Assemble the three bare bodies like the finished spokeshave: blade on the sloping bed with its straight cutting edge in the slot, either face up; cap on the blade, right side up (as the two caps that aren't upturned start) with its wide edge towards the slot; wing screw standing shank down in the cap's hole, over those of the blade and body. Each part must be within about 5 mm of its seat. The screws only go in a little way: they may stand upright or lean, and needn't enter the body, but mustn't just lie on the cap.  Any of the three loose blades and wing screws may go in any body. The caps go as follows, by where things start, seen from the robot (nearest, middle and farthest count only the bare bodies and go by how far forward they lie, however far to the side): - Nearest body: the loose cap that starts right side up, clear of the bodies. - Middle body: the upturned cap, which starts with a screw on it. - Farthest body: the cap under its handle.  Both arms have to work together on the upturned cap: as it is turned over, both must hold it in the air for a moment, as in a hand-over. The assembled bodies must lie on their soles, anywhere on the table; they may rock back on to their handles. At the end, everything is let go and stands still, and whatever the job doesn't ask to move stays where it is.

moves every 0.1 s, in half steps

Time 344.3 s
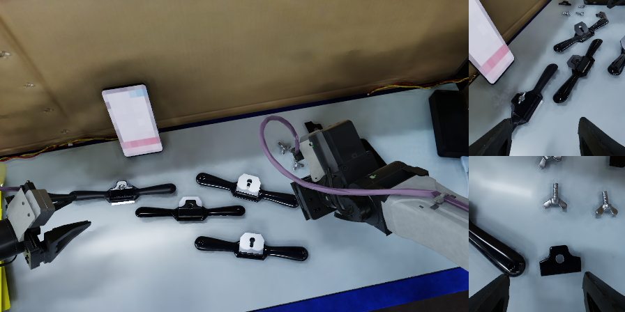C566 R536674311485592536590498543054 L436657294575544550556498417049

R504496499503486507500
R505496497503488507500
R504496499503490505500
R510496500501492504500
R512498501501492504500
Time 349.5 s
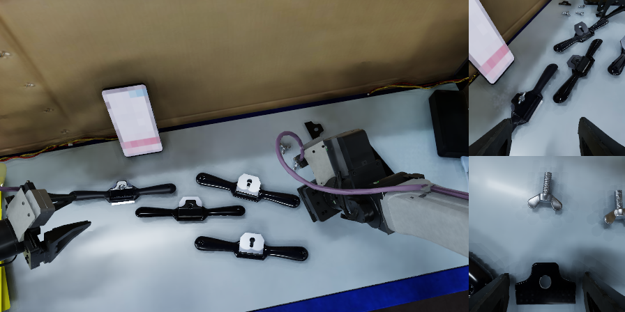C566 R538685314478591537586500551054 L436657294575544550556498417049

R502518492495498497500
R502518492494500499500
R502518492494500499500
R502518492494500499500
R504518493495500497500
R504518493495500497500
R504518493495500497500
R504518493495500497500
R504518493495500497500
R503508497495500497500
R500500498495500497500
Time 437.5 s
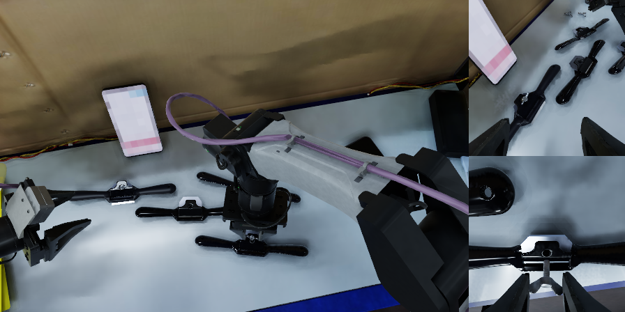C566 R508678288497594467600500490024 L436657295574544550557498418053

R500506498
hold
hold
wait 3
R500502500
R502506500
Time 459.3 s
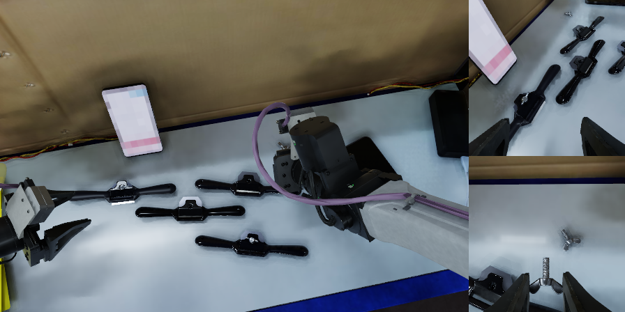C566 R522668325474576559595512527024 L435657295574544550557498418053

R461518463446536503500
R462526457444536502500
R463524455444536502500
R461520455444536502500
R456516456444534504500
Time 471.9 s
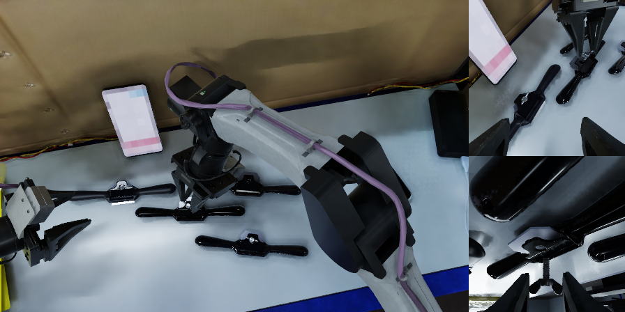C566 R479677301465585460572497431024 L435657295574544550557498418053

R490486506505500505500
R490486506503500505500
R490486506505500505500
R490486506505500505500
R490486506503500505500
R490486506505500505500
R490486506505500505500
R490486506503500505500
R490488506503500505500
R490488506503500505500
R490488506503500505500
R490488506505500505500
R490488506503500505500
R492492507
R492498507503500503500
R492502507504500501500
R495508505504498499500
R495508505
R493506505
R493506505
R493504505
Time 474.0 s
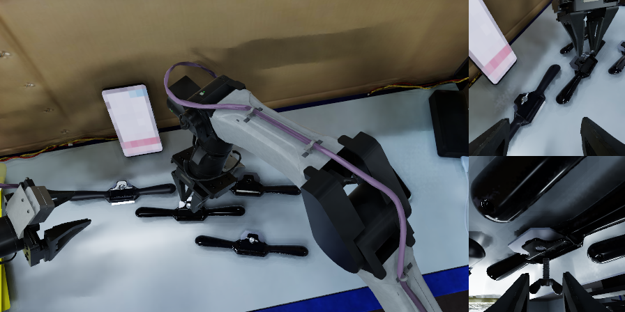C566 R479677302466586461572497431024 L435657295574544550557498418053

R493506505
R493506505
R493504505
R493504505
R493506505
R493506505
R493506505
R493506505
R493506505
R493506503
R495508503
R496510501
R498510502
R498510502
R498510502
R498510502
R498510502
R498510502
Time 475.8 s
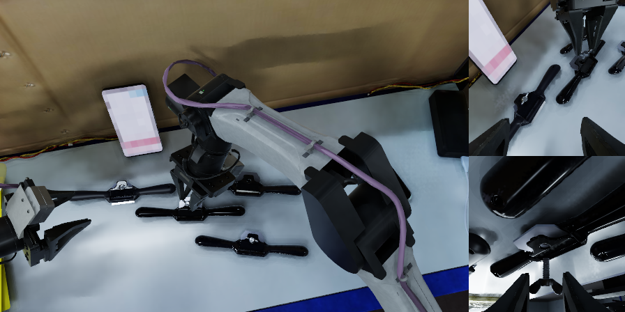C566 R479677302466586462572498431024 L435657295574544550557498418053

R498510500
R498512500
R498512498
R498512500
R500512500
R500510500
R500510500
R500510500
R500512498
R500514498
R500516498
R502518498
R500518498
R502518498
R503518497
R503518497
R503518497
R503518497
R503518497
R503518497
R503518497
R503518497
R503518497
R503518497
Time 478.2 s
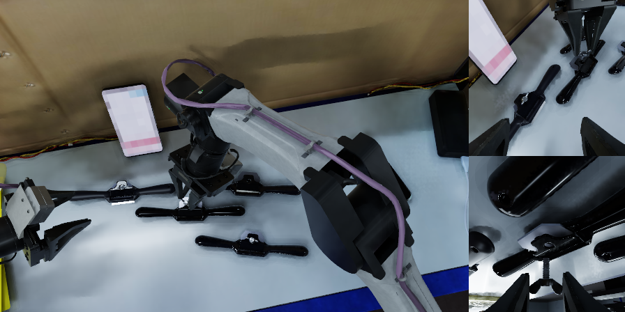C566 R478677303465586462572499431024 L435657295574544550557498418053

R503516497
R503512497
R503508497
R502502498
hold
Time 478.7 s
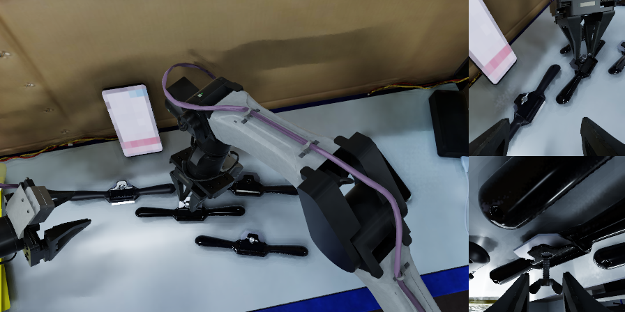C566 R478679302466586462572498431024 L435657295574544550557498418053

hold
hold
R500502498
R500504498
R502506498
R502506500
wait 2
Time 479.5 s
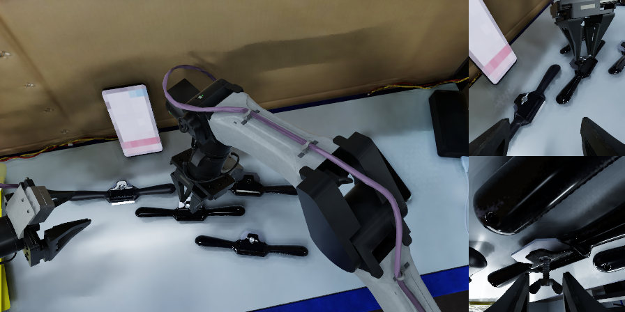C566 R478680302466586462572498431024 L435657295574544550557498418053

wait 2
R500502500
R500502500
R500504502
R501504504
R501504506
R500500508
R498496510
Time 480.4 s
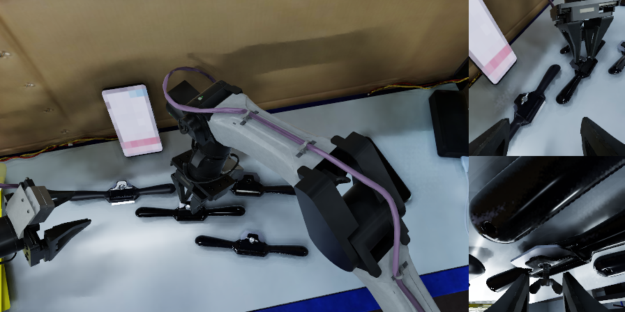C566 R479681302466586461572497431024 L435657295574544550557498418053

R498496510
R496496509
R496496507
R496496507
R496496507
R498496508
R498496508
R498496508
R496496507
R496496507
R496496507
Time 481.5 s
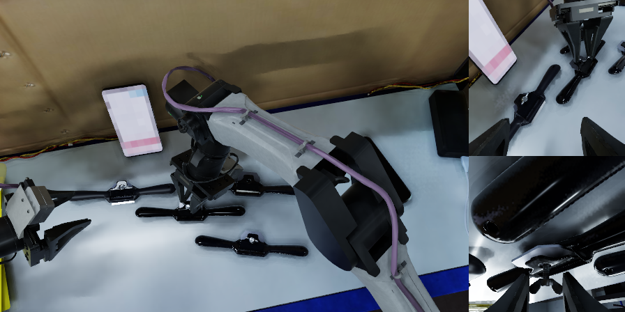C566 R478681302467586461573497431024 L435657295574544550557498418053

R496496507
R497496505
R499496504
R499496504
R499496504
R499496504
R499496504
R499496504
R499496504
R499496504
R499496504
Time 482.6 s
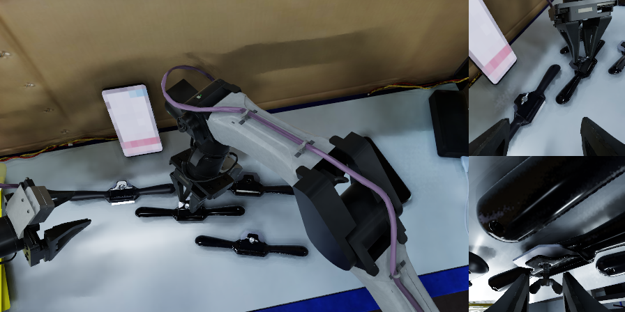C566 R478681302466586461573497432024 L435657295574544550557498418053

R499496504
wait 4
R502498500
hold
R504498501
R506498501
R506498501
R506498499
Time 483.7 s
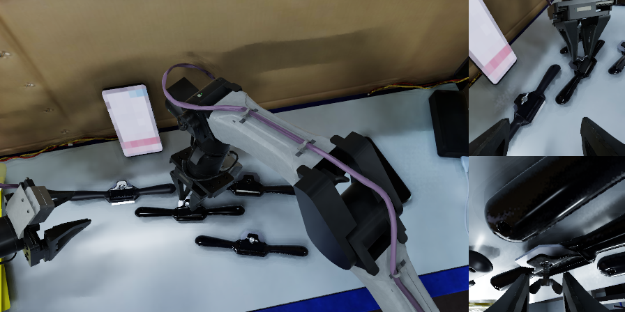C566 R478681303466586462573498432024 L435657295574544550557498418053

R504498499
R504498499
R504498499
R504498499
R505498497
R505498497
R505498497
R505498497
R505498497
R505498497
R505498497
R502496498
R502496498
R502496498
R502496498
R502496498
R502496498
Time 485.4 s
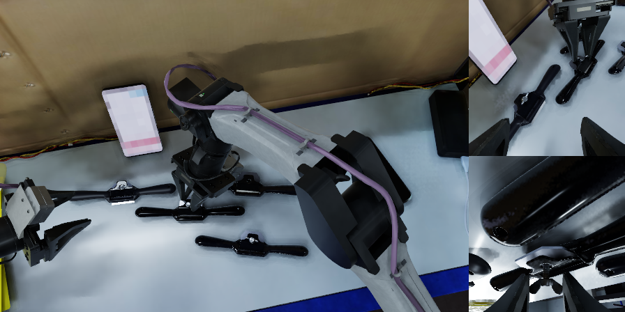C566 R479681303466585461573498431024 L435657295574544550557498418053

R502496498
R502496498
R500496500
R500496500
R500496500
R498496500
R498496500
R498496500
R498496500502500500519
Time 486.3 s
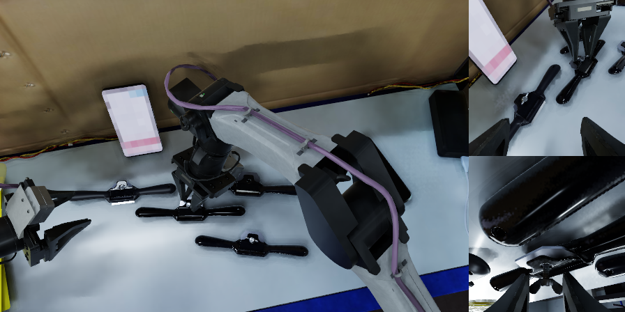C566 R479681303466586461573498431027 L435657295574544550557498418053

R500496500502500500519
R498494500500500500512
R493488503
R491486502
R489486504
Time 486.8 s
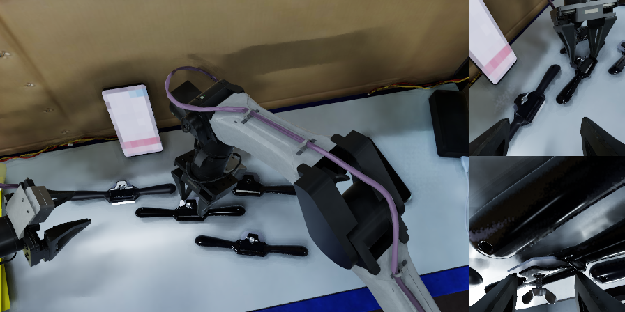C566 R480682303468586461573496431042 L435657295574544550557498418053

R489480504503500507500
R489476504503500507500
R489452504503500507500
R489430504503500507500
R494416509509496506500
R497408516517492508500
R510426519525484507500
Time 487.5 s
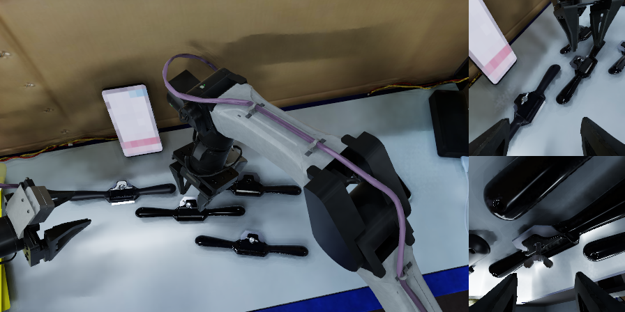C566 R481674303469588463574498433042 L435657295574544550557498418053

R522448523533478507500
R531472527540472507500
R538490533544468505500
R533498544549466509500
R528498551553466510500
